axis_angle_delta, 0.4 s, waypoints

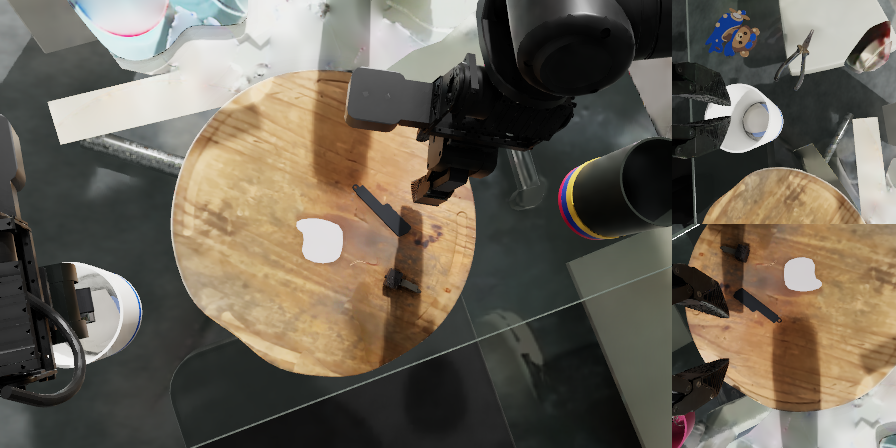R 297 -119 89, 1 3 -100, 90 -44 0, 50. L 251 293 198, 1 10 -100, -11 -99 -10, 14. Camera 203 141 867, 7 -18 -98, -32 -94 15

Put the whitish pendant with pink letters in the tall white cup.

right position: -1.8 5.0 -0.6; rotation: -0.78 0.31 -0.55 0.6; gripper: 5.7
left position: 0.0 0.0 0.0; gripper: 1.4
